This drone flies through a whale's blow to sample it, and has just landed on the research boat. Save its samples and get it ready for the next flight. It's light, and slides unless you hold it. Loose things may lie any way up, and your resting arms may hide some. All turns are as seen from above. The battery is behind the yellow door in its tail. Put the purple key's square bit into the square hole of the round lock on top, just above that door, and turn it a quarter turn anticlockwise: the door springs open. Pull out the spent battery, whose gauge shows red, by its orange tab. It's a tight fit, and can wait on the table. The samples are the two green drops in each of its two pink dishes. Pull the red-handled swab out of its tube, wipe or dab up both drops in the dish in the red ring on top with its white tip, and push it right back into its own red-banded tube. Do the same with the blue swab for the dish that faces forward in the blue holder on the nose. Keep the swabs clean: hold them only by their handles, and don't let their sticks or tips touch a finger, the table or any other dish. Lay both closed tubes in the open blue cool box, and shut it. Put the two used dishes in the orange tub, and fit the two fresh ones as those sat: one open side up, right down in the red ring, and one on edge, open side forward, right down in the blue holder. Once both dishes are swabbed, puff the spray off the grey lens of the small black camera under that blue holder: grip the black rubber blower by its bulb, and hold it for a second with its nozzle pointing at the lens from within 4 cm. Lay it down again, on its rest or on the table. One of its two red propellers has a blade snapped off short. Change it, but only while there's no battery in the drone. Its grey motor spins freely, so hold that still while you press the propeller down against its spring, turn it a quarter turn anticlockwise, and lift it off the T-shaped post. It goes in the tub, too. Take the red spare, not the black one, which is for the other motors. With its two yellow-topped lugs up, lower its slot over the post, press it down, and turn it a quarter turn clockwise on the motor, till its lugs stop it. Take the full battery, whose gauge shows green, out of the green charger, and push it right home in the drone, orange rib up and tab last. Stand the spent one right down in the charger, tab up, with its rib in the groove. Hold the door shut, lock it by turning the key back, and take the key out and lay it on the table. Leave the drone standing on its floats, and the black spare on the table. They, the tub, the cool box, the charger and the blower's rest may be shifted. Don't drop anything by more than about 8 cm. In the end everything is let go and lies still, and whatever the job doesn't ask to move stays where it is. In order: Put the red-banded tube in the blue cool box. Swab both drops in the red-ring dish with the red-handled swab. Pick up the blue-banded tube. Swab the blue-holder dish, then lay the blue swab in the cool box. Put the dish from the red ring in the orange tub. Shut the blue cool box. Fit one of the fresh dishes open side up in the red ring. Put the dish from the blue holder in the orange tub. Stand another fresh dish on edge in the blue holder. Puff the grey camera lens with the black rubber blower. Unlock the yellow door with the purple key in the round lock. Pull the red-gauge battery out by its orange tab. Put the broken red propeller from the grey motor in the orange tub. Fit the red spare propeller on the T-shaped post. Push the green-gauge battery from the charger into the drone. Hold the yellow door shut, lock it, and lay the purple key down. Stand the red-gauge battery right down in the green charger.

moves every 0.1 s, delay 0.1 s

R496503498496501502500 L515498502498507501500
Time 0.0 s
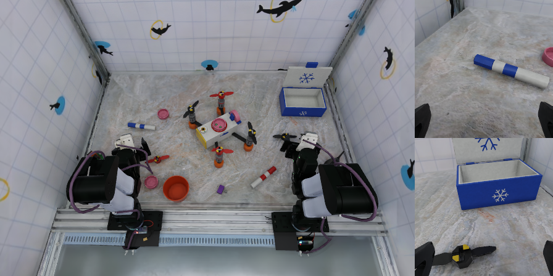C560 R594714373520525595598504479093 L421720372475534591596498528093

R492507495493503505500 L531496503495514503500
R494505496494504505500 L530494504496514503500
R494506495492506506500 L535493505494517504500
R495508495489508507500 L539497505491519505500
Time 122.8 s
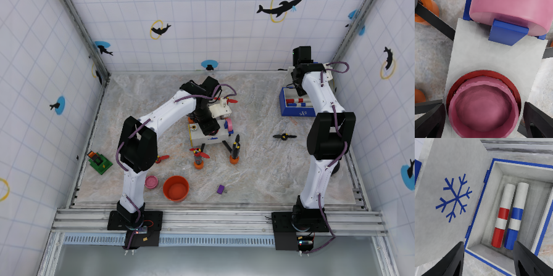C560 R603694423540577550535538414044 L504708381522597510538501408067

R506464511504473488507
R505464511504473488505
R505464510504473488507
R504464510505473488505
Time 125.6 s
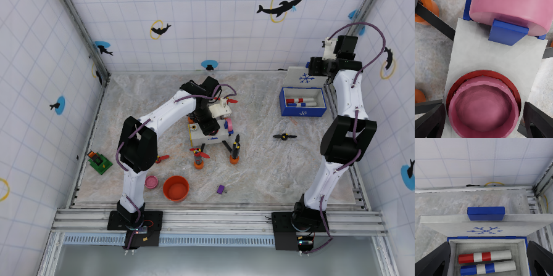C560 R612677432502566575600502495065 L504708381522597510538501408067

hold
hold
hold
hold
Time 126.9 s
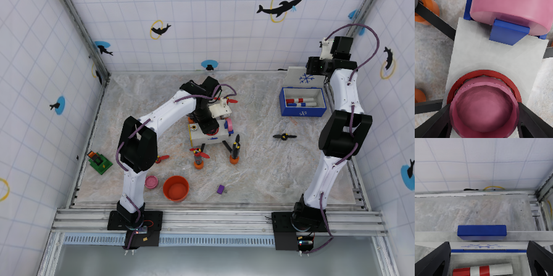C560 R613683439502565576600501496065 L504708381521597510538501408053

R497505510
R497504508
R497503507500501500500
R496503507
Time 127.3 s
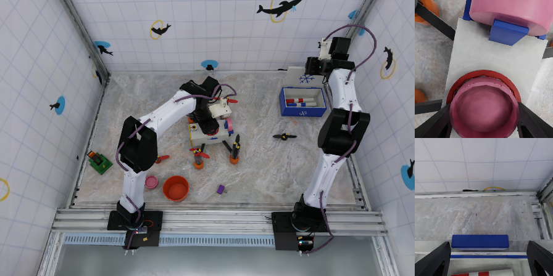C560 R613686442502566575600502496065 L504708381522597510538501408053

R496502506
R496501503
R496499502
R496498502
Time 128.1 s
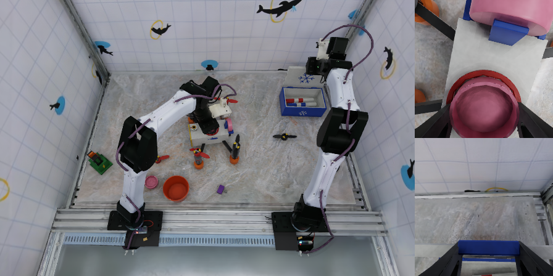C560 R612687443501566575600502497044 L504708380522597510538501408053

R502498500500502499494
R501498500500502499494
R501498500500502499504
R501498500
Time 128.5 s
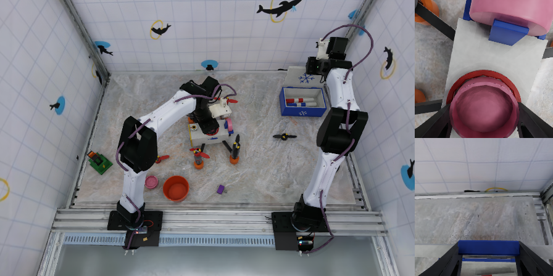C560 R612687443502566575600501496044 L504708380522597510538501408053

R501499499
R501498499
hold
hold
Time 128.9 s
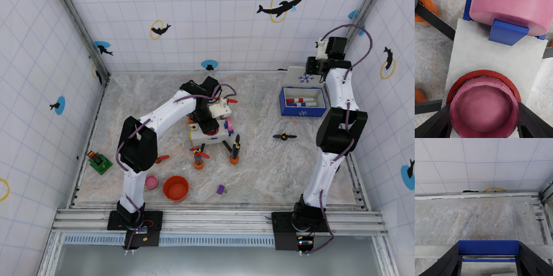C560 R612687443503566575600501495044 L504708381522597510538501408053

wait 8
R500499490501500501508 L500493500
R500500480502500500500 L500487500
R499504466504500500500 L499478500
R496507455505499501500 L495474498500500503490
R496510457505498501500 L486476486498499506490
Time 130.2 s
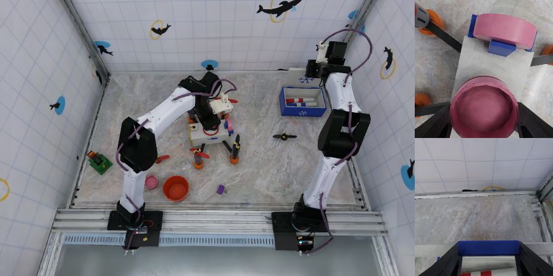C560 R612687436505563577600501493044 L507699382527595512538501407053

R496512465505497500500 L478481474497498508490
R497513471506496500500 L471484464495497510490
R497510478504496500500 L476485470498497508490
R497513477503496500500 L474486468499496508490
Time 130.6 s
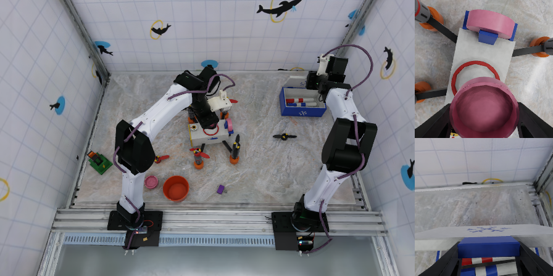C560 R611690428506559581600502492044 L504693377525596510538499407053

R497516476503496499500 L471492465498496509490
R497521470503495499500 L467495460497496511490
R497518476501495499500 L473496470499496510490
R497521478501495499500 L472497470500496510490
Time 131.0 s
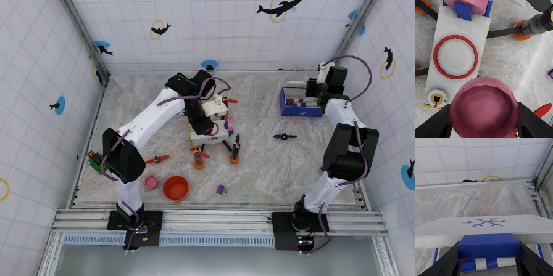C560 R611693422506555584600502492044 L498687365524597507539498408053

R497524477502495499500 L469500467500496510490
R497530472502496499500 L465501461499496511490
R497527477500496499500 L471500471500496510490
R497529479500496499500 L471502471500496510490
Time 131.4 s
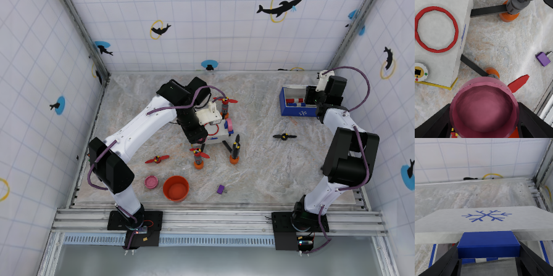C560 R610697417506550586600502492044 L493685355521598506540497408053

R497533479500496499500 L469508469499496511490
R497540476500496499500 L464511461498496512490
R497537479498496499500 L470508471500496510490
R497541480497496499500 L471513473501496510490
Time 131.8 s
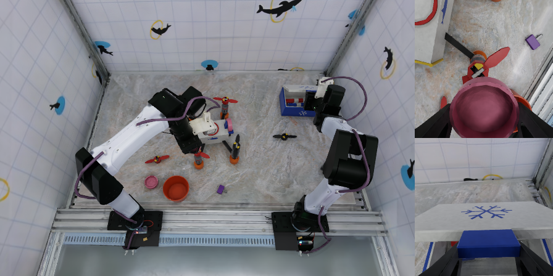C560 R610700415506544590600502493044 L487685345518598504541496409053

R497546480496496500500 L471522473500495511490
R497552479496496500500 L469530469499496513490
R498547482495496500500 L476522481502496510490
R497549484493497500500 L478523485503496509490
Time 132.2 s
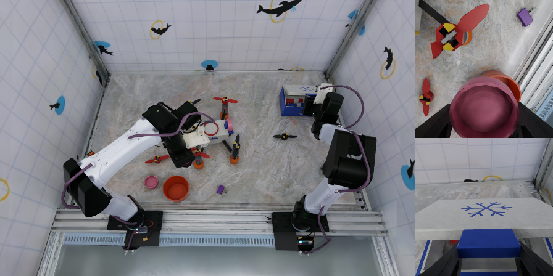C560 R610703413506539592600502493044 L481690334512599500543494410053

R497552484492497500500 L478529484503495509490
R497556483492497500500 L476536480502496510490
R497554483491497500500 L481527487503496509490
R497551483490497500500 L484525493505496508490
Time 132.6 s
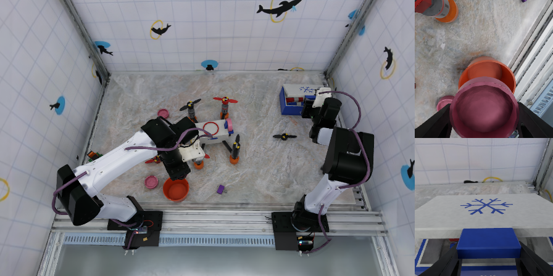C560 R610707413506536593600502493044 L477697327508600497544494410053

R497543485491497500500 L486525497505496507490
R497537485492497500500 L484528495504497508490
R497537485492497500500 L485524497505497508490
R496537485491497500500 L487521499505497507490
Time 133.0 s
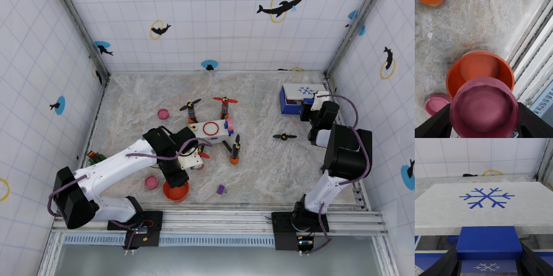C560 R610711412506537593600502493044 L475703323505600496546494411053

R496537485491497500500 L488518500505497506490
R496536485491497500500 L487516501505498506490
R496536485491497500500 L488514501505498506490
R496538485491497500500 L488511503505499506490
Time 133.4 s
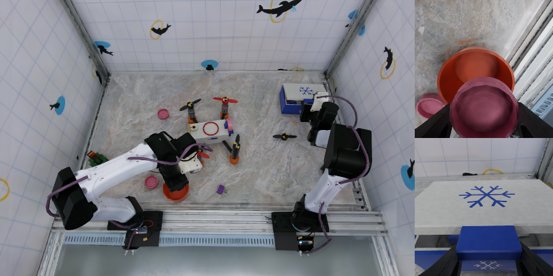C560 R611712412506537593600501493044 L474707321504600495547494412053

R496540485491497500500 L489509504505499506490
R496542485491497500500 L489508505505499506490
R496540484491497500500 L488508504505499506490
R496536484492497500500 L488508504505499506490
